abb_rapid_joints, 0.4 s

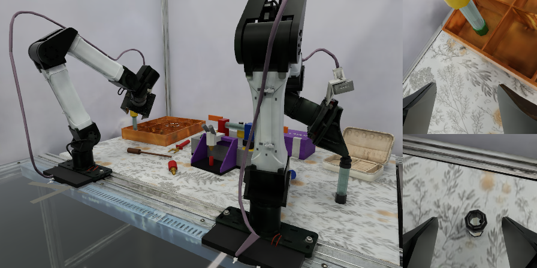R joints 9 74 47 -51 66 79, 242 -408 150, 24 -89 -40, -97 -24 -4, 64. L joints -12 72 38 -10 -51 -13, 307 380 142, 60 69 -41, 58 -73 -37, 61. Camera -482 -471 350, 81 53 -26, 55 -84 -1
T_ROB_R: MoveAbsJ [9.1,73.8,46.8,-51.4,65.9,78.7], vmax, fine, tool0;
T_ROB_R: g_MoveTo 63.8;
T_ROB_L: MoveAbsJ [-12.0,72.0,38.3,-9.7,-50.7,-12.9], vmax, fine, tool0;
T_ROB_L: g_MoveTo 61.3;

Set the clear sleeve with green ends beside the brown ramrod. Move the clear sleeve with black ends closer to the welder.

T_ROB_R: MoveAbsJ [9.0,74.8,48.4,-53.8,71.1,78.7], vmax, fine, tool0;
T_ROB_R: g_MoveTo 63.7;
T_ROB_L: MoveAbsJ [-7.6,85.1,38.9,13.1,-62.0,-25.6], vmax, fine, tool0;
T_ROB_L: g_MoveTo 63.8;
